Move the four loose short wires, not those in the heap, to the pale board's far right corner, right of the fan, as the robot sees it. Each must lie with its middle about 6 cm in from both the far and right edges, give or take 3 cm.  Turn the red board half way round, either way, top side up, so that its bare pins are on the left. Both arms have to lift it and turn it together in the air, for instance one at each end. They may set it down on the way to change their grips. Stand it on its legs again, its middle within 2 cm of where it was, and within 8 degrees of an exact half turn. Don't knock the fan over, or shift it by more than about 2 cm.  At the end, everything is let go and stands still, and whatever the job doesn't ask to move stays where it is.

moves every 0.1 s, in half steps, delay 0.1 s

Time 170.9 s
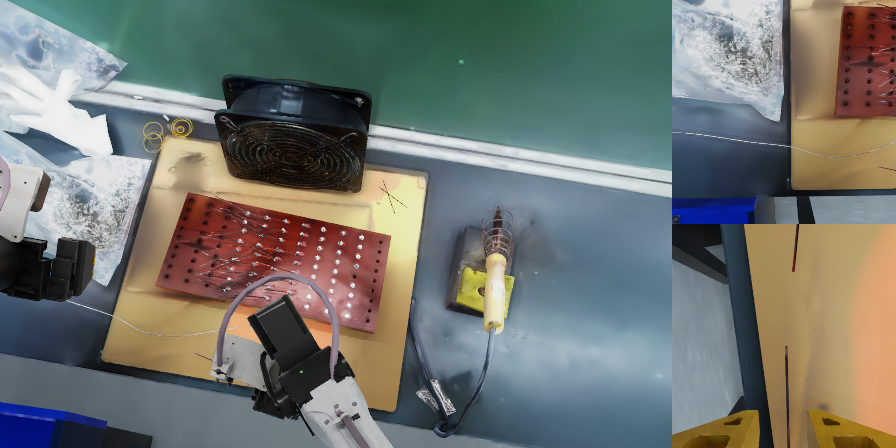C571 R479767284463593506530505595017 L418701316507589545598502481094

R500494500
R498494500
R498494500
hold
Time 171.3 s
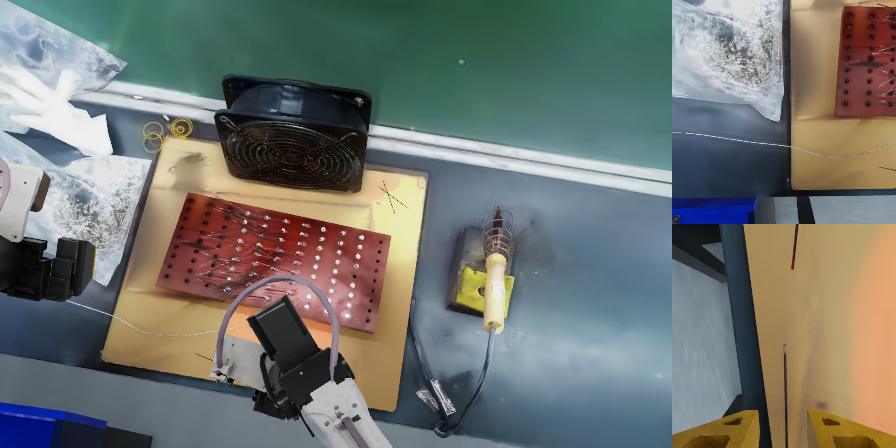C571 R479767284463593507529504595017 L418701316507589545598502481094

hold
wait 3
R500514500
R500526502
R502536498
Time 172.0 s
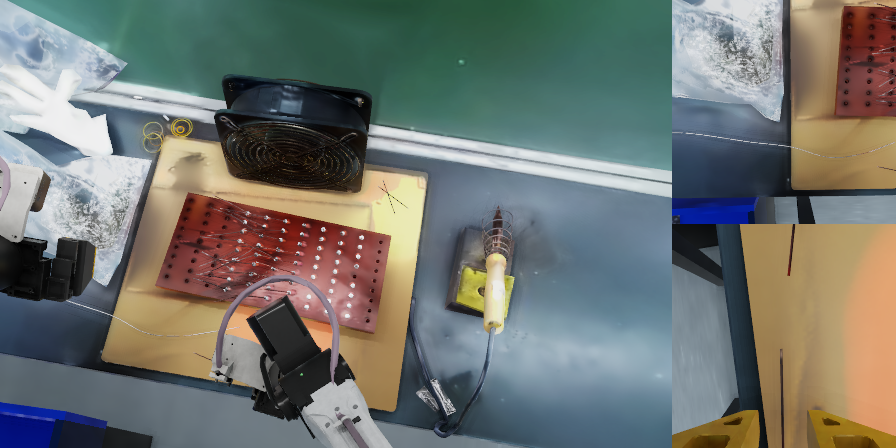C571 R478767285462592509529503596017 L418701316507589545598502481094

R505540495495498497500
R505542493493498495500
R507540491491498495500
R505536493493500497500
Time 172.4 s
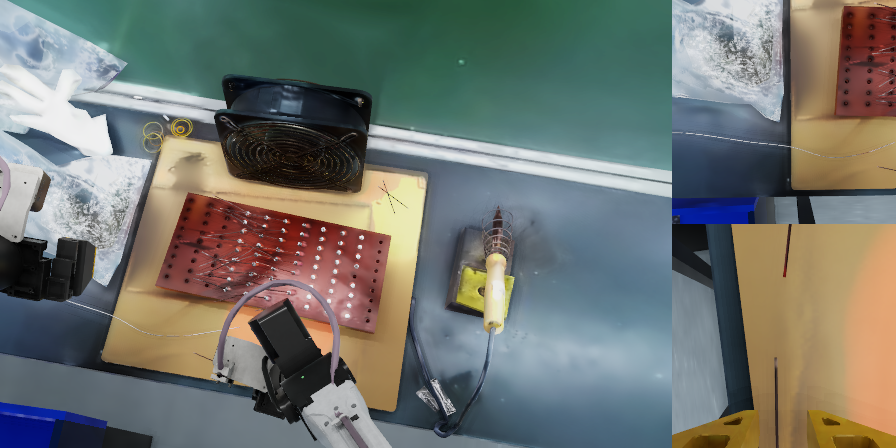C571 R478770286461592510529502596017 L418701316507589545598502481094

R505536493493500497500
R505536493493500497500
R507532493491500495500
R507526493491500495500
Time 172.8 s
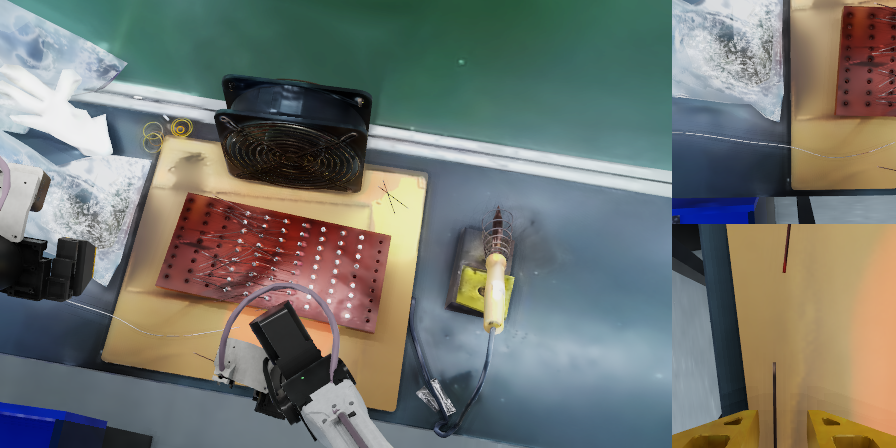C571 R478773286461592510529501596017 L418701316507589545598502481094

R505522493493500497500
R505520495493500497500
R505518495493500497500
R505518495493500497500
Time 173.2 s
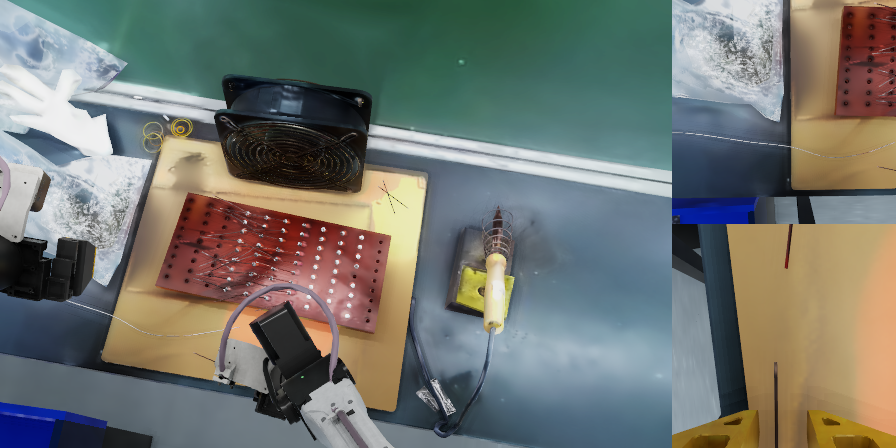C571 R478774285462592509528502596017 L418701316507589545598502481094

R503514495
R503514495
R503512495
R503514495
R503512495
R503512495
R503514495
R503514495
R503512495
R503514495
R503512495496500499483
R503512495496500499483
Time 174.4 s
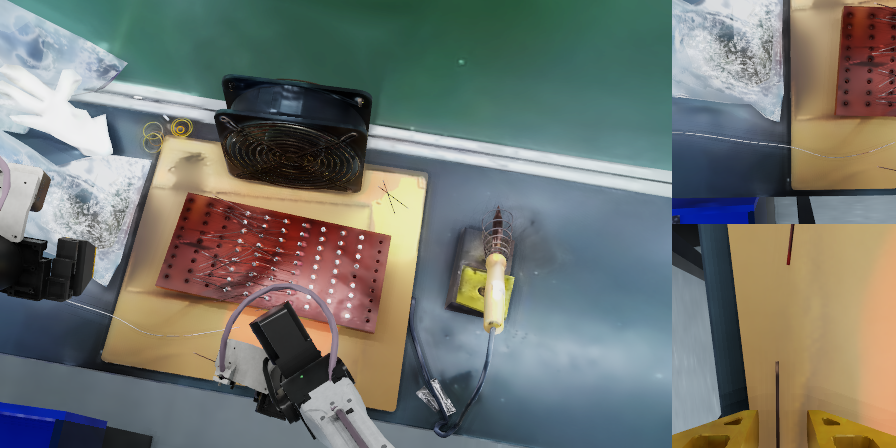C571 R478774285462592509528502596011 L418701316507589545598502481094

R506514497
R505512495
R505512495
R505512495
R508492497
R508472497
R513440508
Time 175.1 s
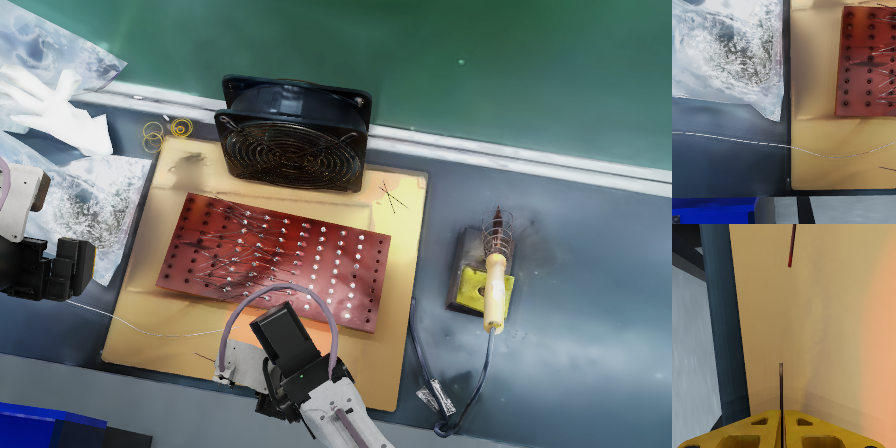C571 R478774285462592508528503596000 L418701316507589545598502481094

R518410525
R507414541511502508500
R489428546518500513500
R488454528512500510500
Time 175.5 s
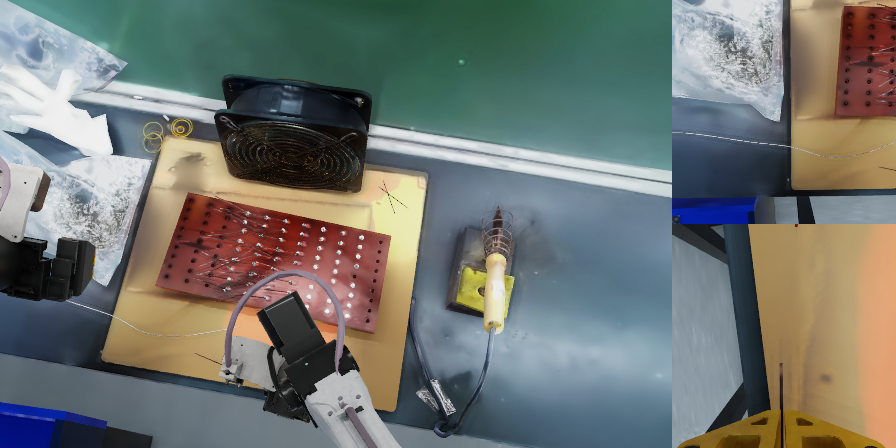C571 R483768284466594503528507596000 L418701316507589545598502481094

R491464520510500509500
R491464522510500509500
R489464522510500509500
R491468518507500507500
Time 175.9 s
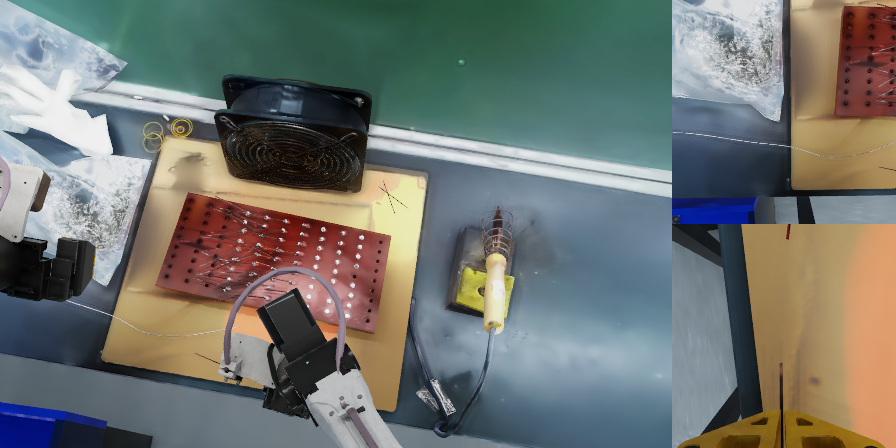C571 R482766285465594504528506596000 L418701316507589545598502481094

R494478511505500505500
R499490504
hold
hold
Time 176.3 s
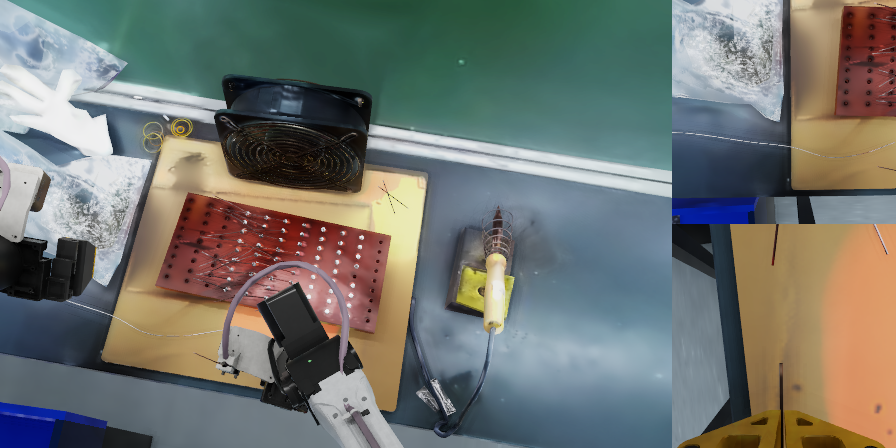C571 R481763287463593507527504596000 L418701316507589545598502481094

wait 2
R507476517504496499500
R513452532508490499500
R521446557512488500500
R527454568514484500500
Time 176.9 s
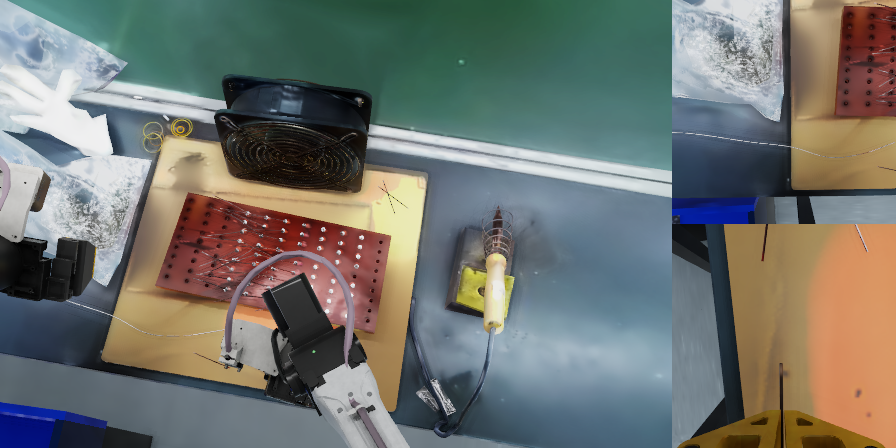C571 R483758290463593507526503596000 L418701316507589545598502481094

R534470571512482498500
R522494547506484497500
R526506546503484495500
R530504550501484496500
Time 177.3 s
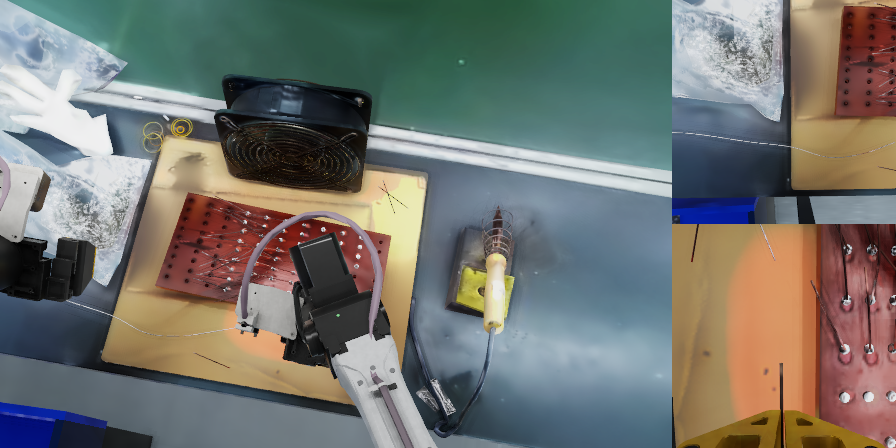C571 R488750301462592512521496598000 L418701316507589545598502481094

R540500569504484497500
R528506550502486498500
R528510548502484498500
R533512551502484498500
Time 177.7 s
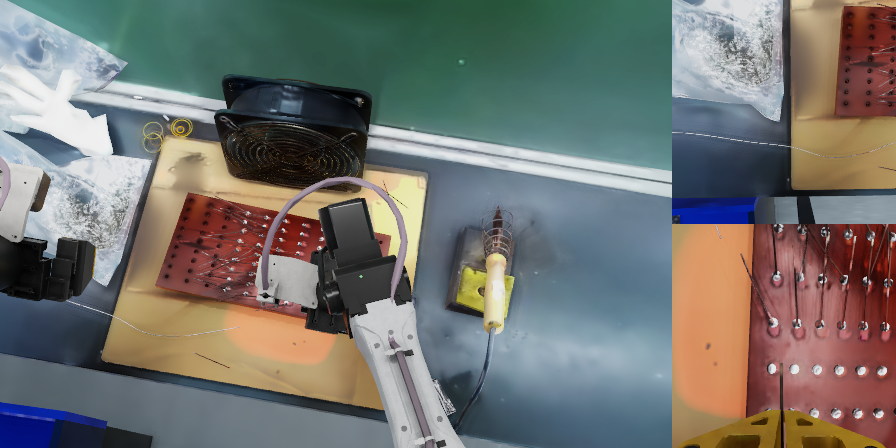C571 R495747311462592514516492598000 L418701316507589545598502481094

R543510566504484499500
R534514547502486498500
R532518545502484498500
R537518551502484498500
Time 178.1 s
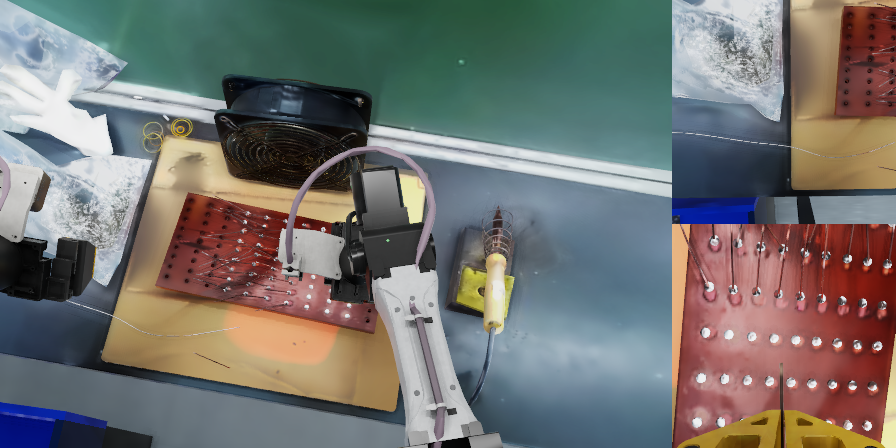C571 R501745321462591515511488599000 L418701316507589545598502481094

R547520563504484499500
R536522547502488500500
R534526545502486498500
R537526551502484498500
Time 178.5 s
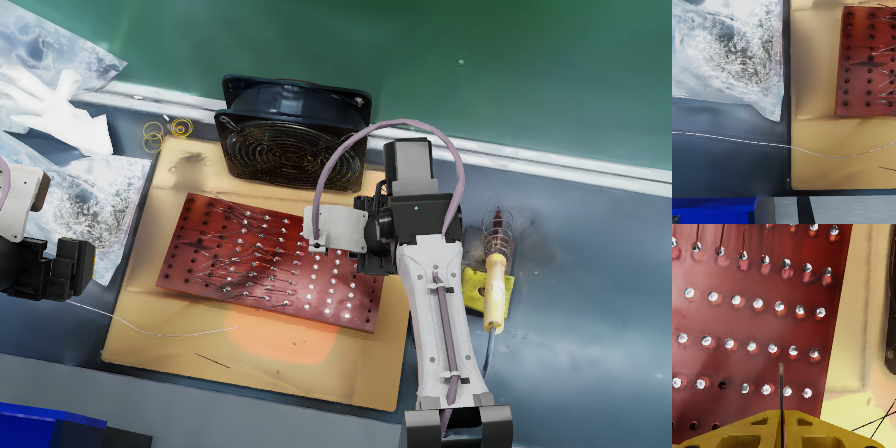C571 R509744330462591517506484599000 L418701316507589545598502481094

R549530563502484498500
R540532546500488498500
R536538547502486500500
R535542551502484500500
